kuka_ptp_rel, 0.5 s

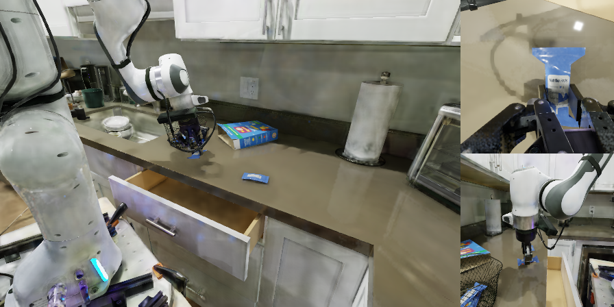R joints -6 -2 29 -145 -22 141 8, 430 134 52, 9 -25 -96, -55 79 -26, 27. Camera -19 -499 430, 63 64 -44, 72 -70 2

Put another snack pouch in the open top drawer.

PTP_REL {A1 9.25, A2 -7.27, A3 8.98, A4 -7.72, A5 8.35, A6 -5.01, A7 23.41}
GRIP(0.1)
